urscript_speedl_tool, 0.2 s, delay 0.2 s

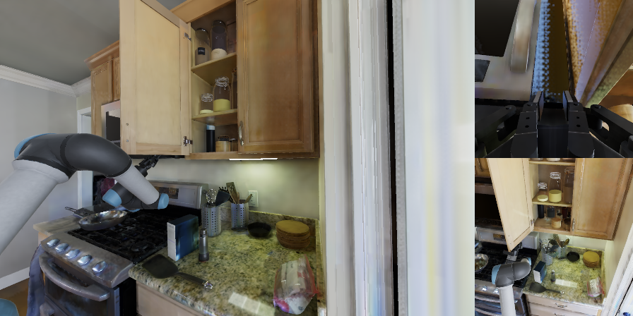R -448 -27 867, 41 -71 58, 81 0 -58, 26. Camera 476, 0 0 100, 100 2 0

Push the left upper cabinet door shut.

speedl(in_tool([-0.006, 0.052, 0.005, 0.00, 0.00, 0.00]), a=5)
rq_move(177)
